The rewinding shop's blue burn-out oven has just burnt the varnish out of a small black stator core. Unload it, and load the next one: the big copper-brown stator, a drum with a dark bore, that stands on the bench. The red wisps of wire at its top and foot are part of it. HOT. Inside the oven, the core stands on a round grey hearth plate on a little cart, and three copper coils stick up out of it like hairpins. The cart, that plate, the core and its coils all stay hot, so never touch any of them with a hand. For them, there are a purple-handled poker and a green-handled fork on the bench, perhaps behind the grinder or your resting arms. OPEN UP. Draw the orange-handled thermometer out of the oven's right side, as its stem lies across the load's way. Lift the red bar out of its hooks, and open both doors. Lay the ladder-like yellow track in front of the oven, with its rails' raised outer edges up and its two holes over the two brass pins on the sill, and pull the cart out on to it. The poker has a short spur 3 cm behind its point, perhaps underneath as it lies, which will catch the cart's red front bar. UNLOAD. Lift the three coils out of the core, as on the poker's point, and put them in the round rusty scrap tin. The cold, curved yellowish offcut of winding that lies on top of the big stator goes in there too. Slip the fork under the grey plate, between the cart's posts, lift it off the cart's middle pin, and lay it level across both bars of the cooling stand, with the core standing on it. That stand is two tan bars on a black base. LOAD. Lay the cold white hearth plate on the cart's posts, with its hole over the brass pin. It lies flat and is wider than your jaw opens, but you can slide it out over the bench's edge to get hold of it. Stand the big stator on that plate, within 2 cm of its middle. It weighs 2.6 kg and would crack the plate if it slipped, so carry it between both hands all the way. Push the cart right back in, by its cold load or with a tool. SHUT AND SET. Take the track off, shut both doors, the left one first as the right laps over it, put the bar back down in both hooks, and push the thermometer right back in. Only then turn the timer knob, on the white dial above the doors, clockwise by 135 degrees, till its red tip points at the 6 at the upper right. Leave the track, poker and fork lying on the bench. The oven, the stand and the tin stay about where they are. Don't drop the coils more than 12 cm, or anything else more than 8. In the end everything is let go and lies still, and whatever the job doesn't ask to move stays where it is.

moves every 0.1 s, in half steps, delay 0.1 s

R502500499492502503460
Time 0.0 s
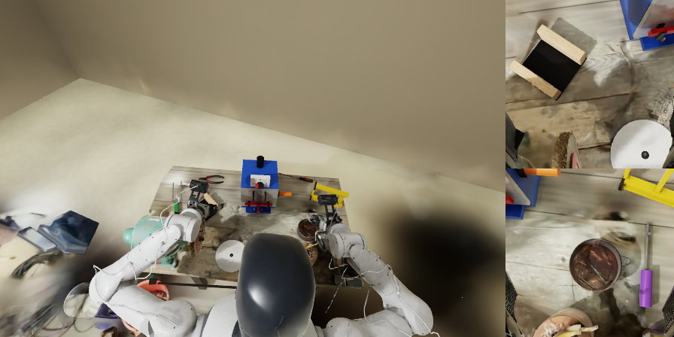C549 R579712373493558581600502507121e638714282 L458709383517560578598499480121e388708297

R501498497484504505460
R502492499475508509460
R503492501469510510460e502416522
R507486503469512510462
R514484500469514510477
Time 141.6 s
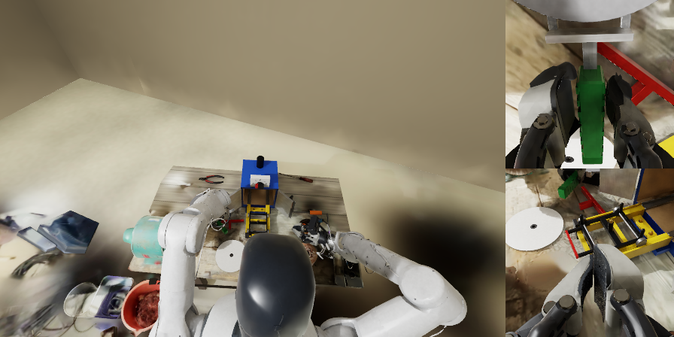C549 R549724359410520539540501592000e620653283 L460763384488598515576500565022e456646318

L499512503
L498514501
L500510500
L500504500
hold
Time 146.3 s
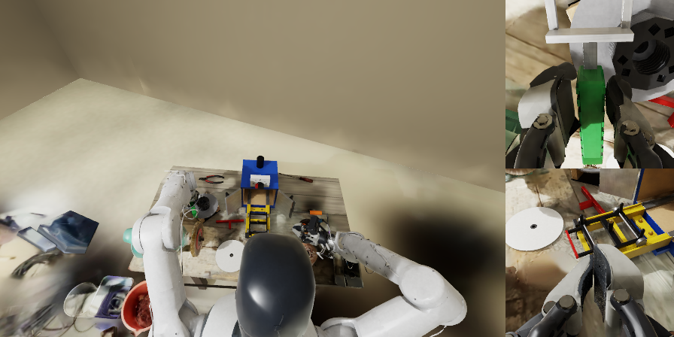C549 R549724359410520539540501592000e620653283 L427746401491597521592499540022e438648318

L449528520496510498490e464540522
L433538521497508499490e459548526
L459526514
L462526515499506498490
L452532521497510499490
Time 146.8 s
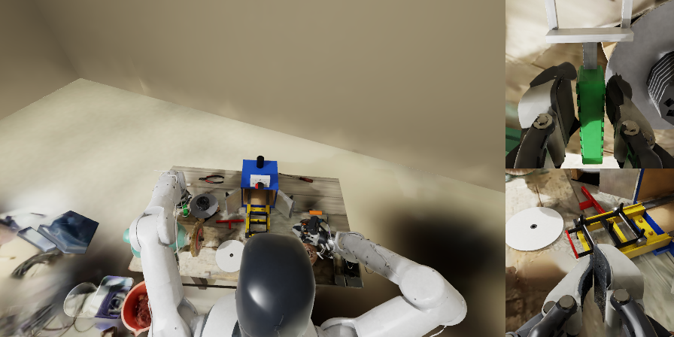C549 R549724359410520539540501592000e620653283 L415753405494598520594499533022e431656323

L438542522496508500490
L459528514
L460528516500506500490
L456532521500510500490
L449538516498506501490
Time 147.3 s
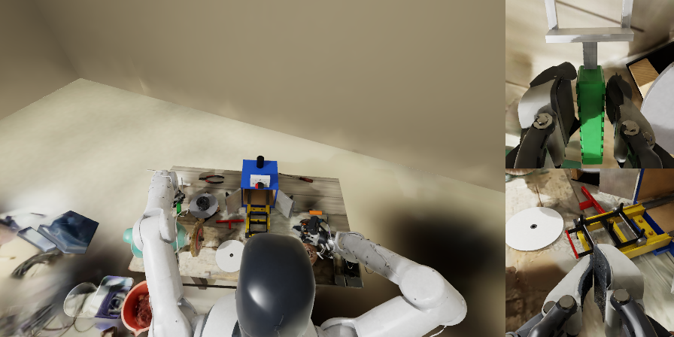C549 R549724359410520539540501592000e620653283 L404760410497598519597498525022e427668328

L467528511
L478526509499502503490
L485526510500504500490
L487526506
L489518505
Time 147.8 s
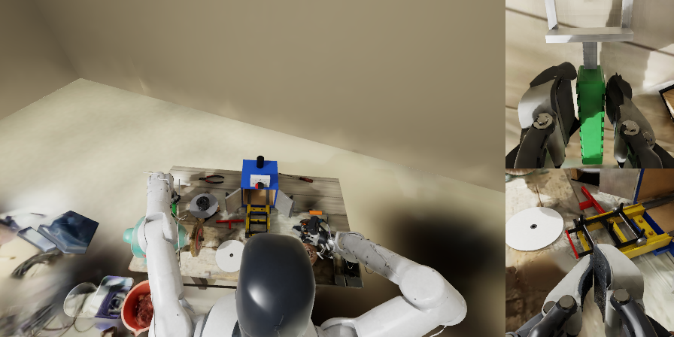C549 R549724359410520539540501592000e620653283 L397768413497598518598499522022e425681331

L497516502
L498514501
L500514500
L500512500
L501512502
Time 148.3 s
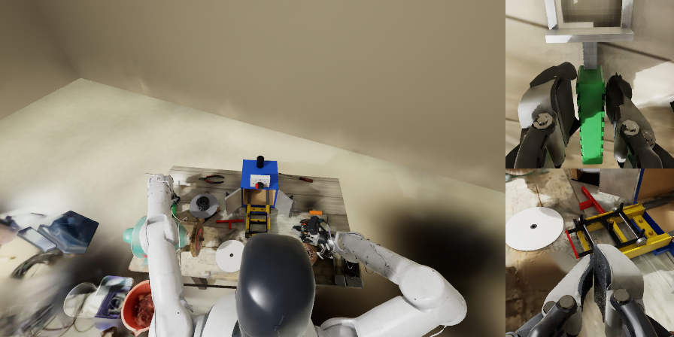C549 R549724359410520539540501592000e620653283 L396771413497598518598499522022e425685331

L500514500
L500508500500502500516
L501502502500500500516
L499500503500500500514
hold
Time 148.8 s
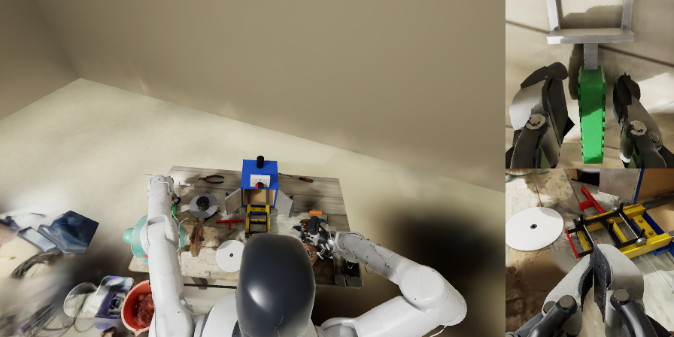C549 R549724359410520539540501592000e620653283 L396773413497598518598499522035e425686332

hold
hold
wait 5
L501474494
L504448491
L512432490506496498491
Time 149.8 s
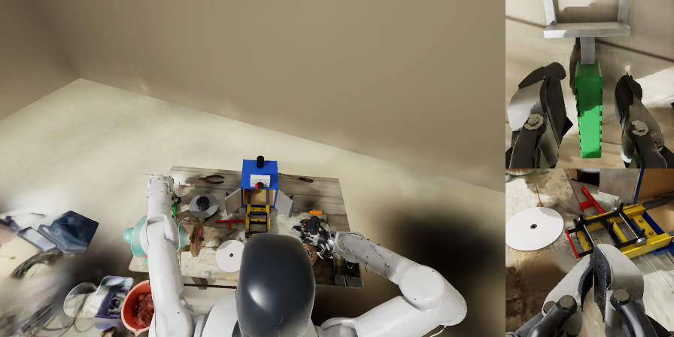C549 R549724359410520539540501592000e620653283 L397771412497598518598499521037e424683331

L522432486512494497491
L529432482513494494494
L518456487507496496500
L525462487508494495500
L537458484516492492500
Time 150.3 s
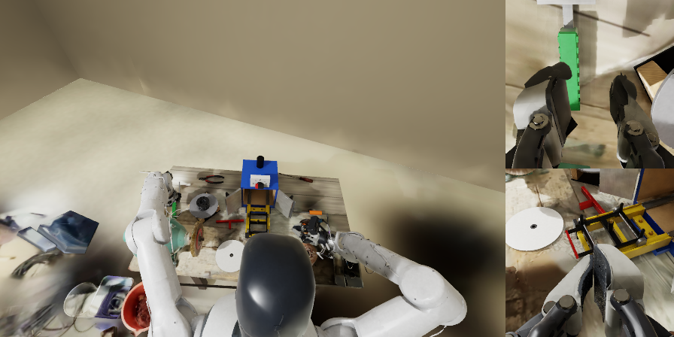C549 R549724359410520539540501592000e620653283 L402757410499597526597494525029e424664324

L549444483520492490500
L533462484512494493500
L534464486514494491500
L541458483518492491500
L552448481520492490500
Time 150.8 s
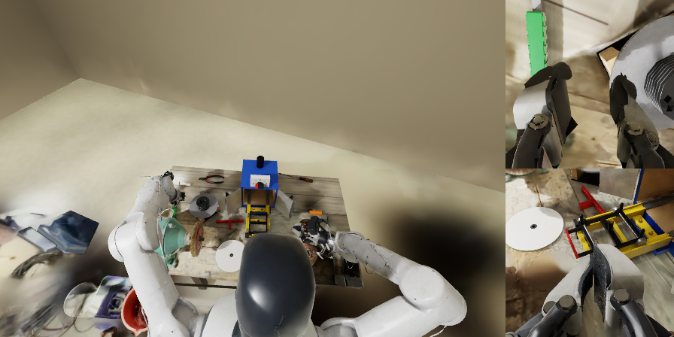C549 R549724359410520539540501592000e620653283 L412746407504592540594483530029e422650313

L535464485512494493500
L535468485514496491500e480478458
L546462483519494488500e475476449
L561454480519494485500
L541468486511496491500
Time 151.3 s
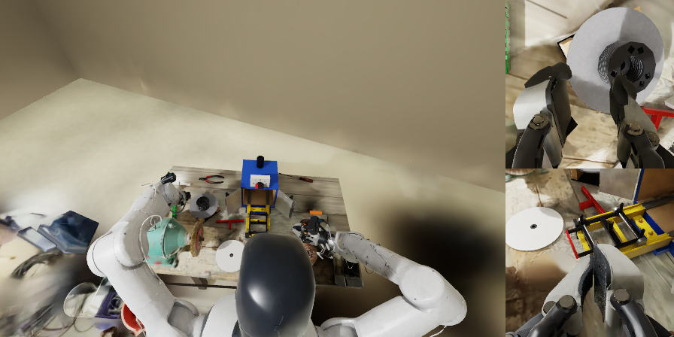C549 R549724359410520539540501592000e620653283 L424736403509584554590470532029e419642302

L541472486514496491500
L551468487519494488500
L565464480519496485500
L541476486511498491500
L543478485510498489500
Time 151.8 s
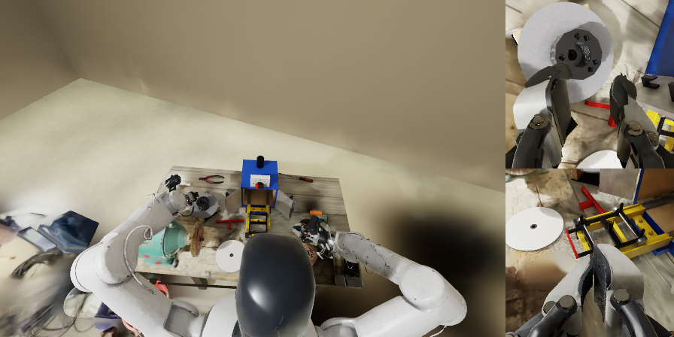C549 R549724359410520539540501592000e620653283 L436728400514574565585457530029e416638292

L554474485516494485500
L570472480518496484500
L544484484510498489500e481506481
L545486486510498489500e479510490
L558484487515496483500
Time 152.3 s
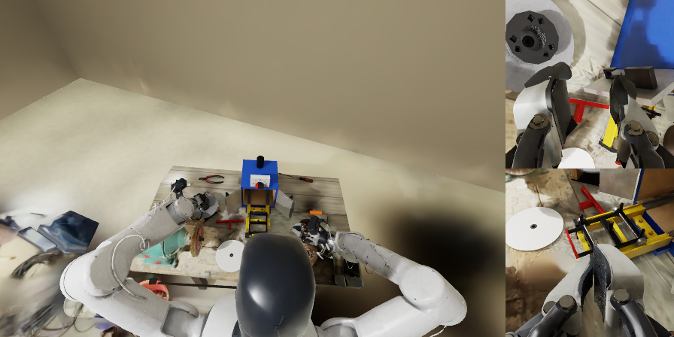C549 R549724359410520539540501592000e620653283 L448723397519564574578444528029e413638287

L575484481516498480500
L545494486510500489500
L548500486507500489500
L560500486510498482500
L576504478512498478500
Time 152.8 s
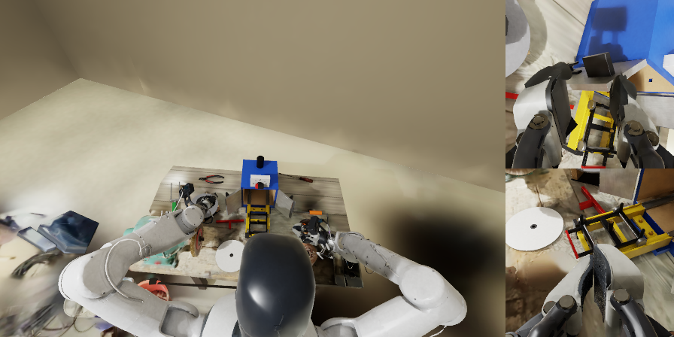C549 R549724359410520539540501592000e620653283 L462719395525552582569431523029e410640288

L547506485507498489500
L548510482507502489500
L559506481512500481500
L573516473510500479500
L545512481505500490500
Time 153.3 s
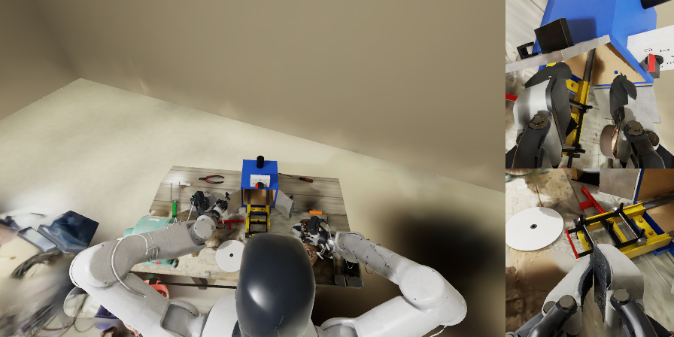C549 R549724359410520539540501592000e620653283 L477719391531538587556419515029e411643295

L544514477505502490500
L555510475513502483500
L566520466513504480500
R483510499500498493500 L561522459514506481500
R467520500499498487500 L563524453514508481500
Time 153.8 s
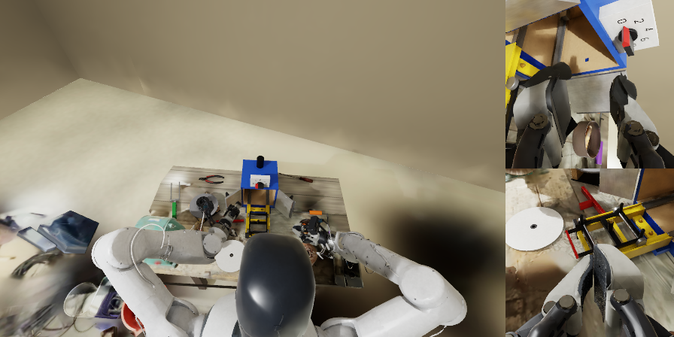C549 R549725359410521539540500592000e619652283 L491720386536522591543410505029e417647307

R460522497499496487500 L553526457511508484500e540540563
R450530496498494482500 L544528453510510486500e534544557
R439538496498494478500 L536526451513510487500
R432540493497494476500e456486532 L535530447513510487500
R455526493498494485500e477496519 L523524464506508491500
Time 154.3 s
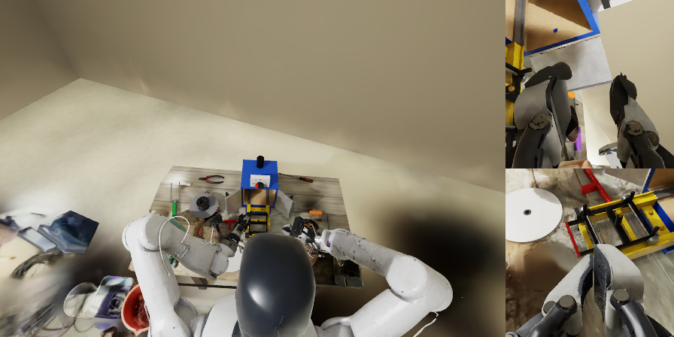C549 R537732360414535537538495592000e610648289 L503723375545502589529405488029e426658321

R454522494497492488500 L513528461505508492500e473572529
R442532499495494482500 L507526448511508491500e429622526
R432536498495492477500 L502540440508508486500
R453526497497492483500 L498532459502504489500
R454524498496492486500e466502524 L488536463498500494500e447594486
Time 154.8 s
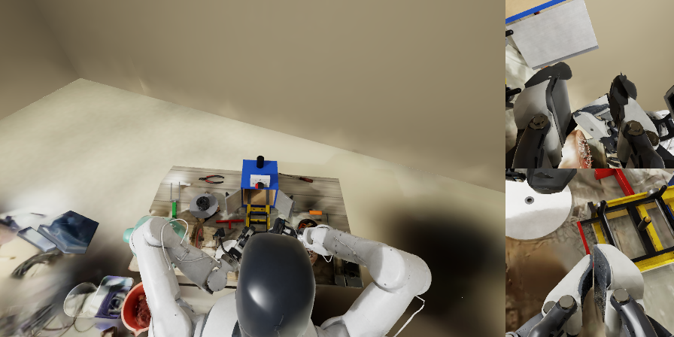C549 R524739359419549531532493595000e599646296 L507729362553490584519405477029e419680327

R443530500494490483500e457504529 L485534450502502492500e442600475
R430530497494488480500 L478546443496502490500
R451520498496492486500 L483534461497500495500
R451522498496490486500 L479534463495498496500e465560468
R442530501493490481500 L476536454496498493500e458570456
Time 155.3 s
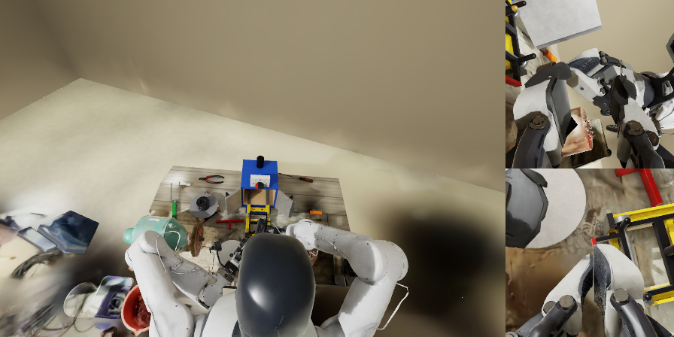C549 R512745359425562523524493597000e588646302 L504737351554486583512404475029e409700323

R429532500492486479500e442518532 L469546447494498494500
R452520499496490486500e467516523 L478534464495498496500
R452520502495492489500 L476534466493496497500e472540459
R442530506494490483500 L469536455495496496500e466546446
R430536506494488480500 L463546450491496496500
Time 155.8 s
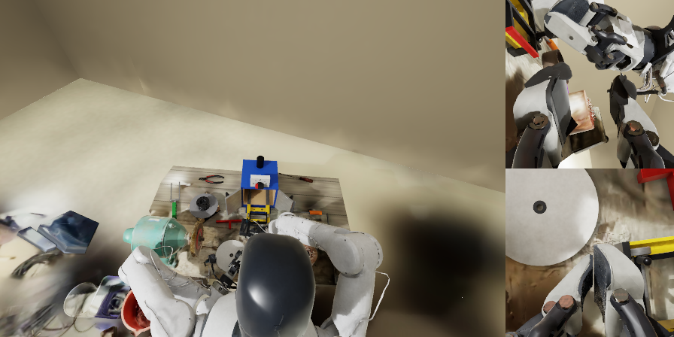C549 R499752359434574513515496599000e575649308 L498745340553485584507403478029e401713313

R453524504497492488500 L474534467492498498500
R458526512496494486500e468534525 L474532467494496499500e476526454
R457536525496494479500e462550533 L466536458493494497500e470532438
R442540525496494479500 L459548450489494498500
R460528516497496488500 L474532467493496497500
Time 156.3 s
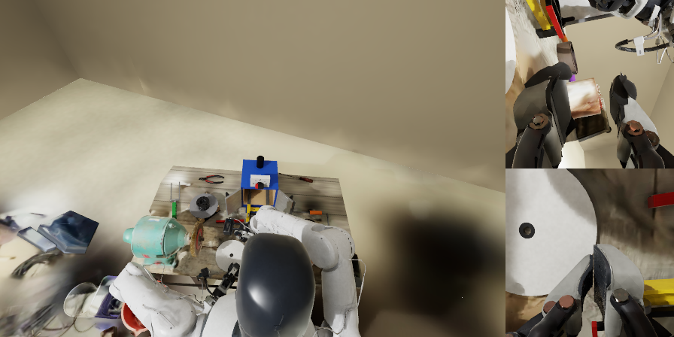C549 R487760364448585506508498600000e563658314 L491753329550489586505401484029e395721301

R471522514499496491500e486542523 L474532467494496499500e482516452
R477524519498498489500e491548527 L464534459493494497500e476514439
R468524518496498490500 L457546451489494498500
R478516509498498494500 L472530468493496500500
R488508503e506524513 L474528469493494500500
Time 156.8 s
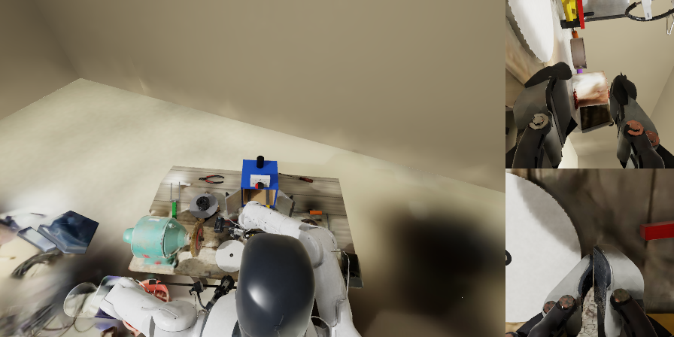C549 R480766368456590503506499600000e556669319 L483762319547493588502400491029e391725289

Re520518513 L469528465493494497500e485504446
R496498498 L466534465491494501500
L473528472494496502500
L483516480
Re515514509 L485514484497498499500
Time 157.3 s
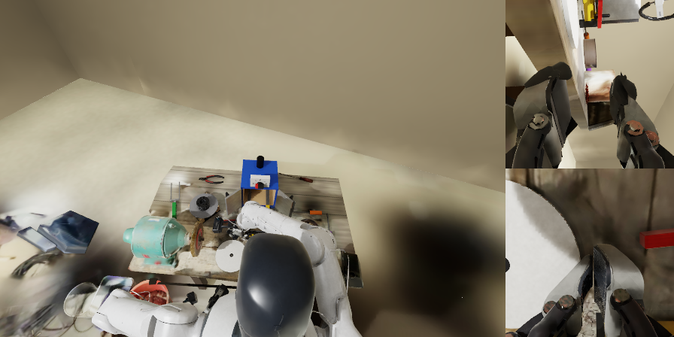C549 R479766368457590503505499600000e557672321 L477769312543497590501400496029e388726280

Re519518512 L486512485497496499500e493498471
R496502498 L487512487e492496469
R498502497 L488510489497498499500
L489508490
L492506491
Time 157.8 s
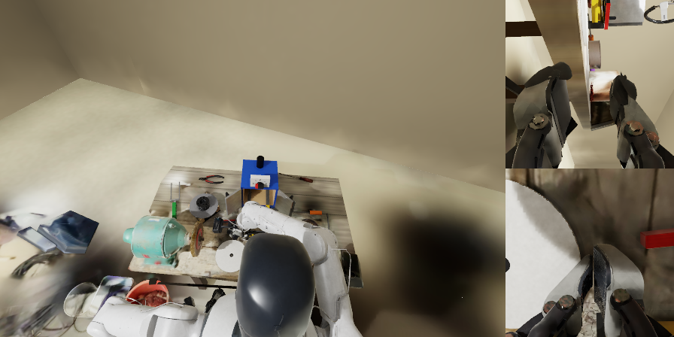C549 R479766368457590503505499600000e559674322 L474772309542499591501400499029e387726274

Re511514507 L492506491498498501500e494494475
Re515516509 L492506491e492492469
R496500498 L494504494
R496500498
hold
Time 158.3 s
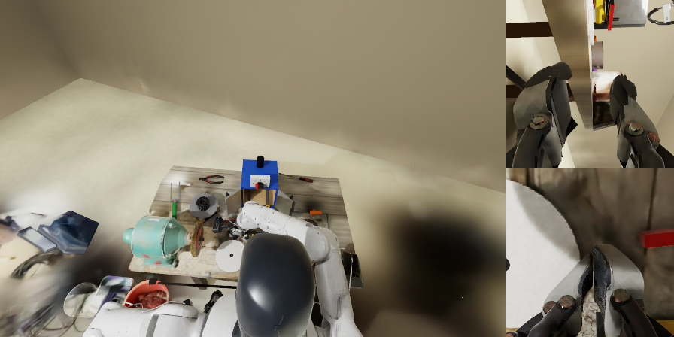C549 R480766368457590503505499600000e561675323 L472773307541500591501400500029e386726270

hold
R501518497
R500534493
R502540492
R501534490
R500518486e514518508
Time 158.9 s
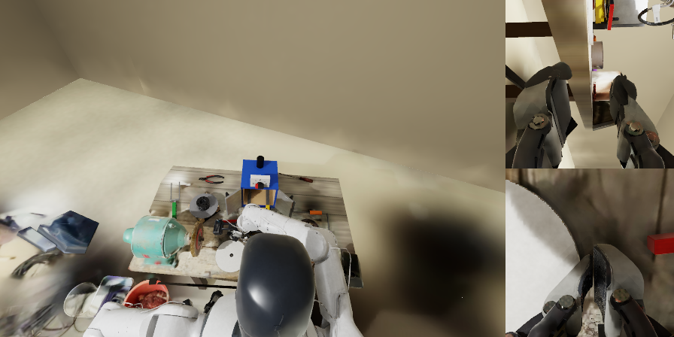C549 R479771368457590503506499600000e561678324 L472773307541500591501400499029e386726270

R502508477e520510506
R500500469
R501502468
R503502463
R505502459
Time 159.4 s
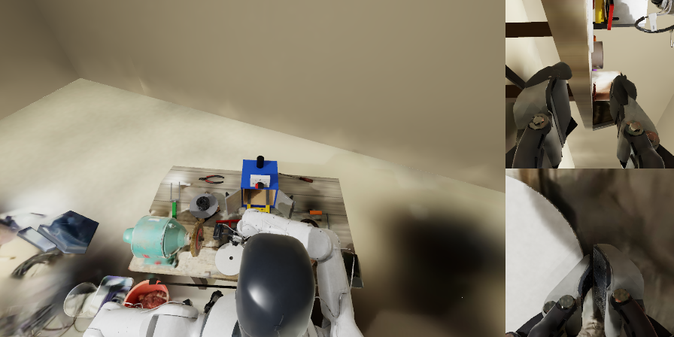C549 R480773362457590503506499600000e565678325 L472773307541500591501400499029e386726270

R505502471
R505502473e515502502
R505502473e515502502
R500502469
R502502480
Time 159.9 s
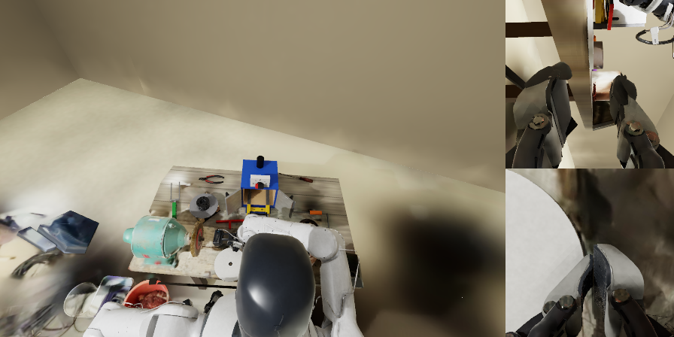C549 R481773356457590503506499600000e568676324 L472773307541500591501400499029e386726270

R501502483
R504502483
R503502482
R503502482
R502502480
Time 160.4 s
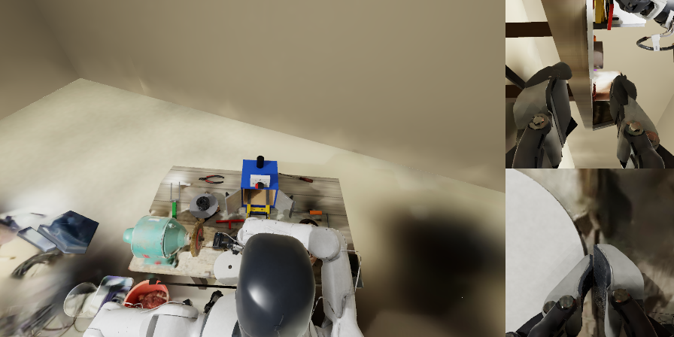C549 R481773352457590503506499600000e569675324 L472773307541500591501400499029e386726270

R501502483
R502502489
R501502494
R502502496
hold
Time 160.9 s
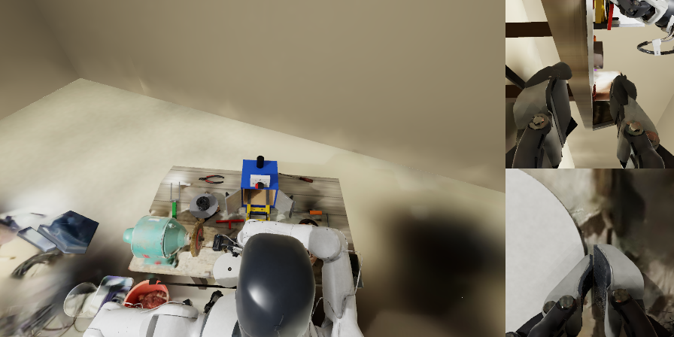C549 R481773350457590503505499600000e570674324 L472773307541500591501400499029e386726270

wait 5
R510478505 L499500517
R519454512 L499500536
R526440519504506507540 L508496550
R530444517507508512540 L519496552
R544456510512512519540 L513496532501500497471e500502493
R552462507515518524540 L505494511501500497471e498498482
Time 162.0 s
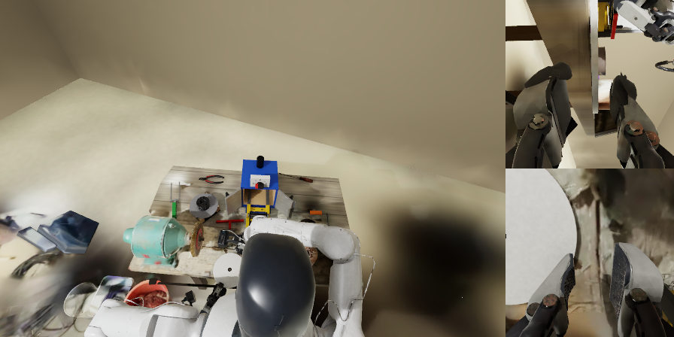C549 R487763352452587507510497599035e579669321 L475773316541500591501400499023e386725273

R563466503514518526540e614502471 L498500501497498499484
R564466504514516526540e616514467 L498502501498498501495
R544474503507512519540 L498502501500500500495
R544474503506510517535 L498500501500500500495
R554464511511510521521 L498500501e498498485
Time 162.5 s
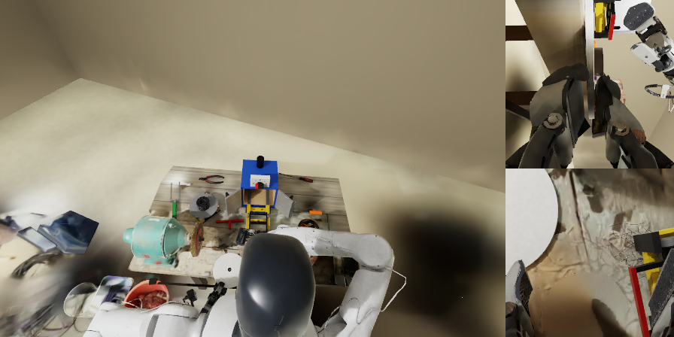C549 R501756353438575524524490596105e603669313 L475773316541500591500400500005e386725270

R561466514509512522508 Le497498481
R559466515508510521500
R562462515508510521500
R564458519508512523500
R541472512505508516500e550530456
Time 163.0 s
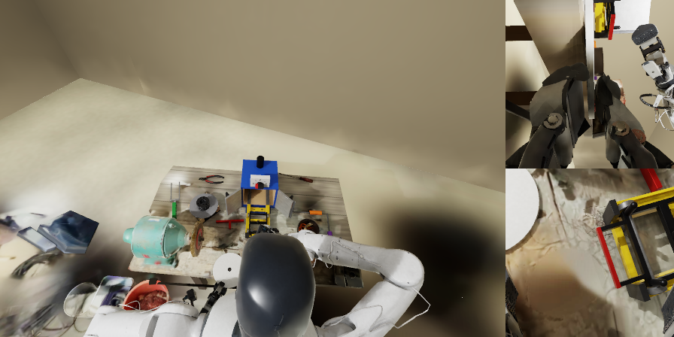C549 R515747356427559535534488593120e622673301 L475773316541500591501400499005e386725268

R540474515504506514500e544532458
R548464517506506520500
R562458527506510525500 Le499500484
R542472518505506516500 Le500498481
R544470522505508516500
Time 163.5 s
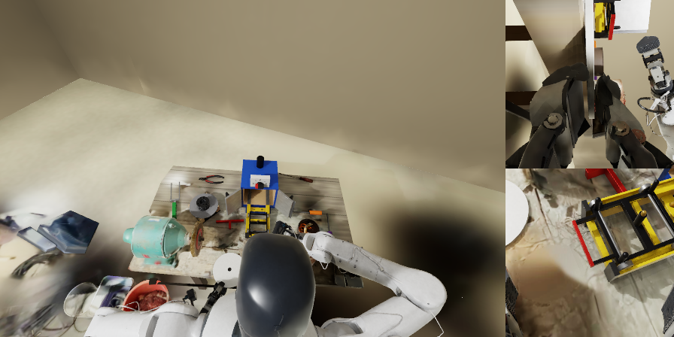C549 R527740359420545541541491591120e634681288 L475773317541500591501400499005e385724267

R552460522506508520500
R565456528506510525500
R543472520505506516500
R539478513503508512500
R538474507502508515500
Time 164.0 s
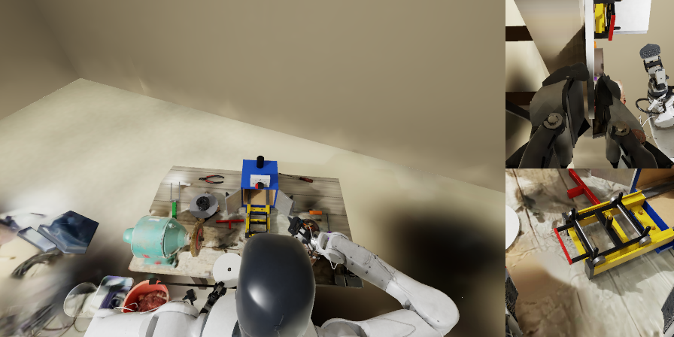C549 R538732362417530546547495588120e640688278 L475773316541500591501400500005e385724266

R539474506505510516500
R531478504506508513500 Le500500486
R524482501502504511500 Le499500484
R520486502503504508500
R518488503504506507500
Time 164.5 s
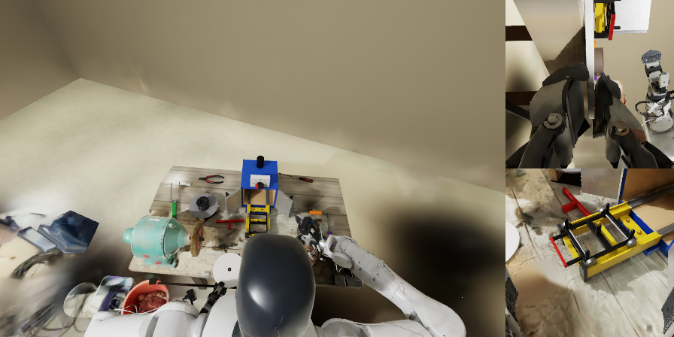C549 R545727362416520551552499586120e643693270 L475773316541500591501400500005e385724264

R516490499502504506500
R513490499500504504500
R513490499503504505500
R513490499503504505500
R512494500
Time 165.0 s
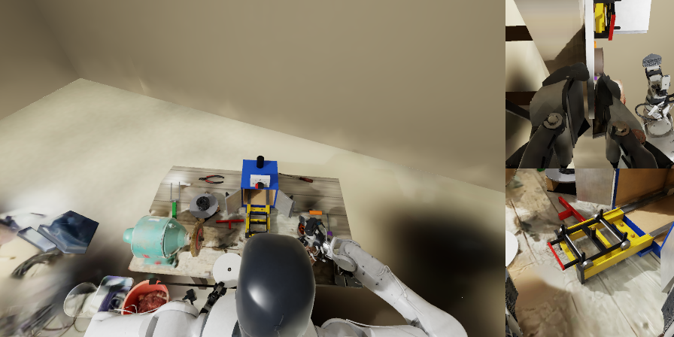C549 R548725362417515554555500584120e643696265 L475773316541500591501400500005e385724264

R507496500
R504496502 Le500500488
Le500500488
hold
hold
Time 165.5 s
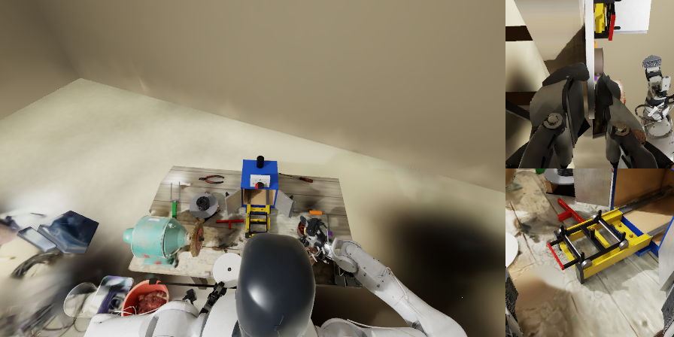C549 R549725362417514555555500583120e644697264 L475773316541500591501400500005e385724263

hold
L502478499
L502454499
L515438519503500498495
L526434538506500498495
L533442552508500497495
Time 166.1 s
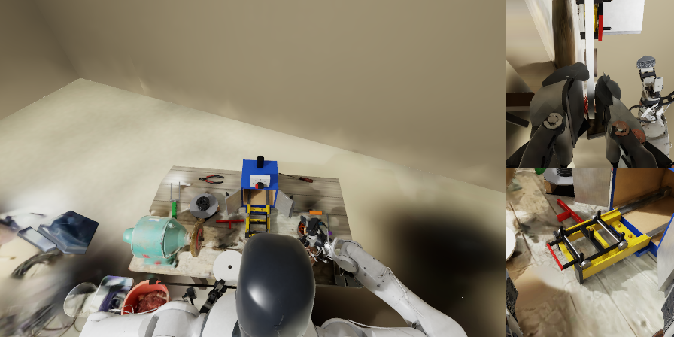C549 R549724362417514555555500583120e644697264 L476765319541500591501400499005e384721264

L535452556510500496495
L536458553510500496495
L536460553508500497495
L538460556506498498495
L537460555508496497495
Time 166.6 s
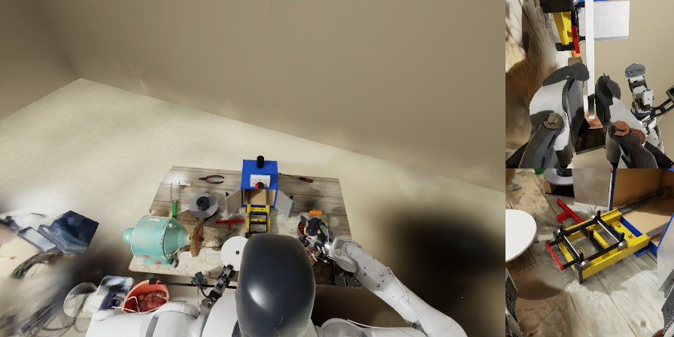C549 R549724362417514555555500583120e644697264 L485756332541496591501400495005e386726267

L537462555505494497495e526542533
L538468556501494497495e531546537
L539466554502494496495
L540470555500490496495
L540478560495486496495
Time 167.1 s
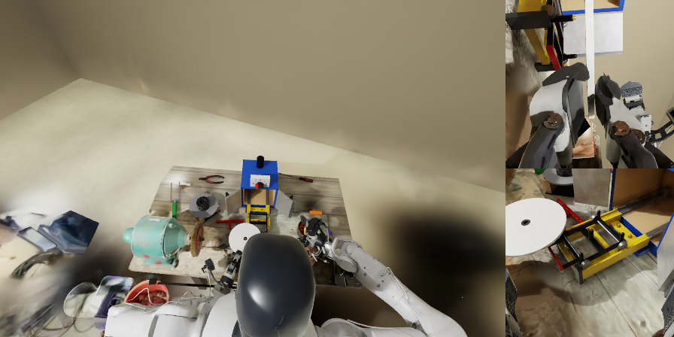C549 R549724362417514555555500583120e644697264 L494750346535495594501400495005e394738274

L536478557495486496495
L538480556493484497495e570554543
L542482559492482498495e584556546
L544480555493484497495
L538482545494484499495
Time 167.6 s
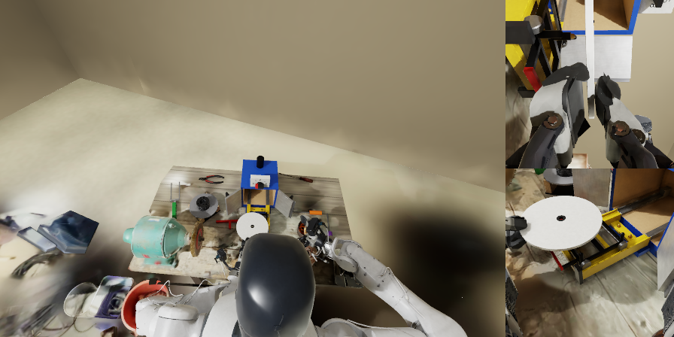C549 R549724362417514555555500583120e644697264 L504747360522503598500400503005e412752282

L533486534498484501495
L529488527498488501495
L521490522498490501495e558524494
L515490516500492500495e550522485
L509504511
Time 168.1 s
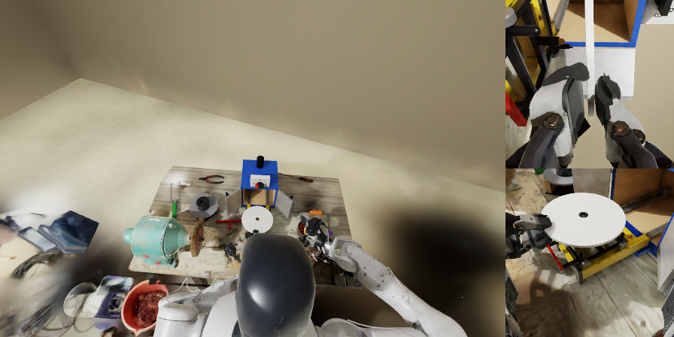C549 R549724362417514555555500583120e644697264 L511745367510506599501400506005e429760285

L504508510500498500495
L503508508
L503506508501498502495e515508483
L503506508e518510479
L502512506
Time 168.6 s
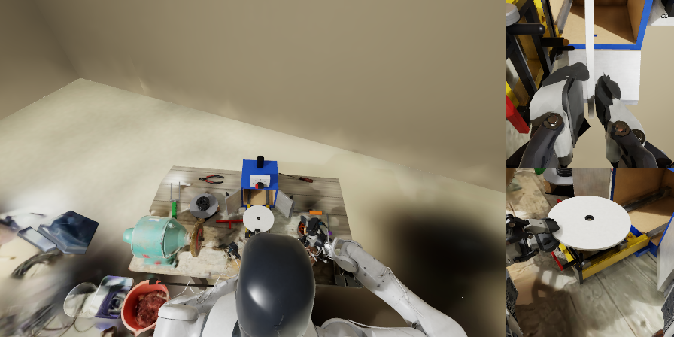C549 R549724362417514555555500583120e644697264 L513747369509507599501400507005e433762283

L500506504
hold
L500494500
L500494500
hold
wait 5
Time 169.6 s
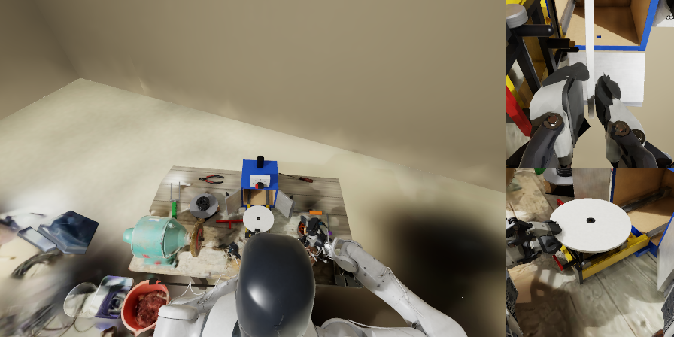C549 R549724362417514555555500583120e644697264 L513749370508507599501400507005e434763281

hold
L501504502499498498495
L501510502
L500516500497498499495
L499518498
L500518500
L500514500e504504483
